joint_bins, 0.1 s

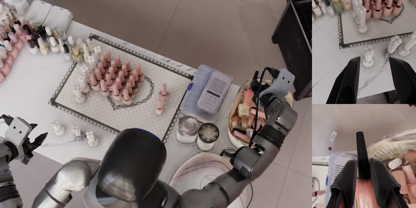R joints -78 -42 1 55 50 72 14, 436 -178 132, 65 44 -63, 3 -84 -55, 16. L joints 59 26 68 -26 -44 17 -65, 75 325 141, 80 -21 -56, -26 -97 -2, 35. Camera -163 -116 1320, 34 14 -93, 38 -93 0

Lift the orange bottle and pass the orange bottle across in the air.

129 128 128 128 128 128 127 0 128 128 128 128 128 128 128 110
